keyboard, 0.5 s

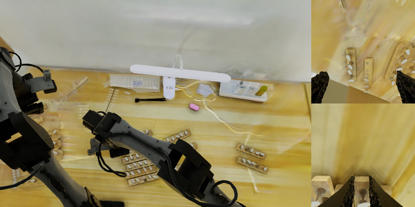R -119 840 178, 1 100 -1, -23 1 97, 21. L -422 745 322, 1 100 0, 46 0 -89, 93. Camera 854, 1 92 39, 100 -1 0

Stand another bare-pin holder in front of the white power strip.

R> r10 x7
